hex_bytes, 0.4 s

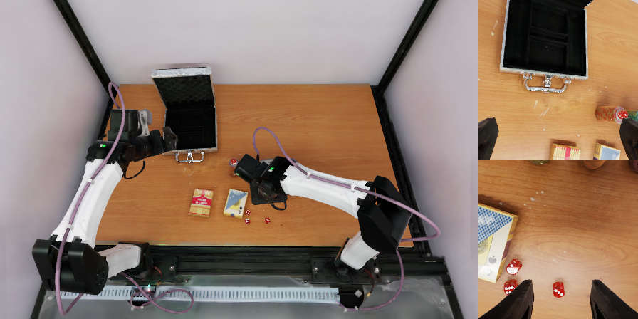R 70 861 378, 1 96 27, 100 -4 9, 40. L -248 743 500, 25 75 62, 92 -37 8, 89. Camera 965, -2 86 51, 100 2 0

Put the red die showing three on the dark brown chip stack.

6028358B085E79C7088B9800800800800800800000
